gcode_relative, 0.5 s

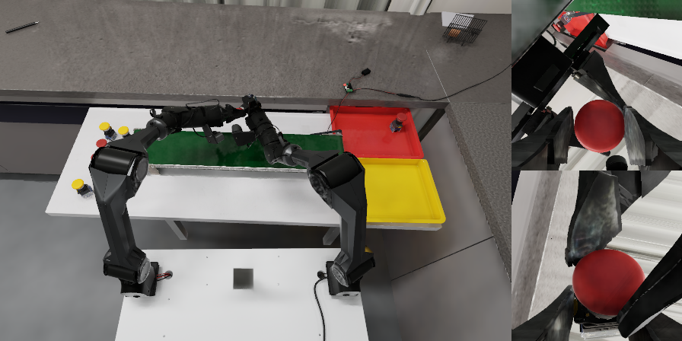R 503 -14 195, 91 41 -9, 0 21 98, 38. L 462 13 194, 37 -86 -35, 53 51 -68, 37. Camera -153 -37 896, 50 0 -87, -1 -100 0

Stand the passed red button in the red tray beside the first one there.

T1 G91 G1 X-0.2 Y0.9 Z-0.5 A0.3 B0.1 C0.4 S12.3
T2 G91 G1 X0.2 Y-0.5 Z0.1 A0.0 B0.0 C0.0 S49.5
